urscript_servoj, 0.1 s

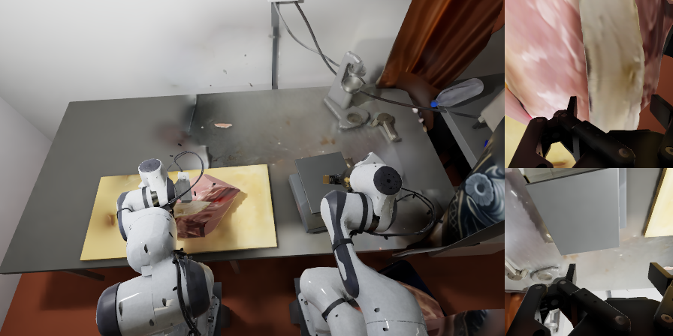R joints -6 -62 -6 -160 -1 128 -10, 354 -318 396, 48 1 -87, 2 100 2, 88. L joints 31 -25 -19 -157 -4 130 -89, 341 354 189, -9 6 -99, -97 -24 7, 88. Camera -90 0 1253, 51 0 -86, -5 -100 -3
servoj([-0.1039, -1.0777, -0.1003, -2.8012, -0.0113, 2.2275, -0.1715]) # right
rq_move(1) # right
servoj([0.5423, -0.4339, -0.3393, -2.7387, -0.0688, 2.2603, -1.5599]) # left
rq_move(0) # left

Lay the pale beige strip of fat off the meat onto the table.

servoj([0.5475, -0.4144, -0.3461, -2.7501, -0.0608, 2.2934, -1.5678]) # left
